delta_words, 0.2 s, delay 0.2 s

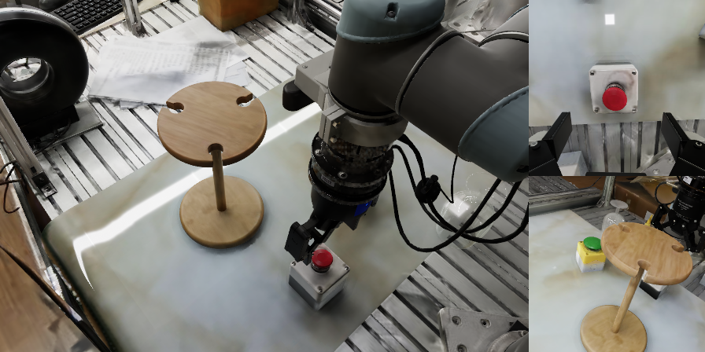R 104 578 318, 0 100 0, 78 0 63, 87. Camera 718, 2 80 60, 100 -2 0

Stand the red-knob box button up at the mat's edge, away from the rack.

R left 1 down 11 near 5 tipaway 0
